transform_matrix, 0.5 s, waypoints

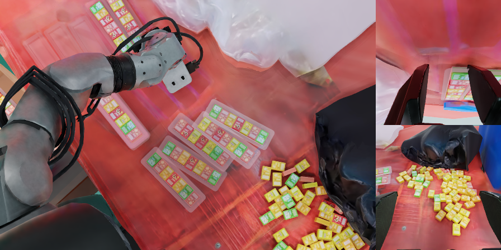R 166 -139 171, 93 18 -32, 19 -98 2, 82. L 273 345 13, 2 48 -88, -100 -4 -5, 39. Camera 165 7 933, 10 17 -98, 87 -50 0
right matrix: 0.310 0.192 0.931 0.166 0.076 -0.981 0.177 -0.139 0.948 0.016 -0.319 0.171; gripper: 0.082
left matrix: 0.057 -0.998 0.023 0.273 -0.878 -0.039 0.477 0.345 -0.475 -0.048 -0.878 0.013; gripper: 0.039

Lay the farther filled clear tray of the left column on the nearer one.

right matrix: 0.310 0.191 0.931 0.165 0.076 -0.981 0.177 -0.139 0.948 0.016 -0.319 0.171
left matrix: 0.062 -0.998 0.014 0.270 -0.882 -0.048 0.469 0.361 -0.468 -0.041 -0.883 0.013
